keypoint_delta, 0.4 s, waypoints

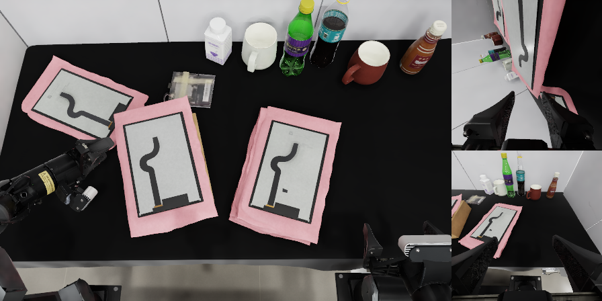R 297 662 123, -1 53 85, 100 -3 3, 100. L -274 743 312, 61 47 64, -51 85 -13, 50. Camera 857, -1 92 39, 100 1 0

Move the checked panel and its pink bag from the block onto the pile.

L533542507500504497503495499
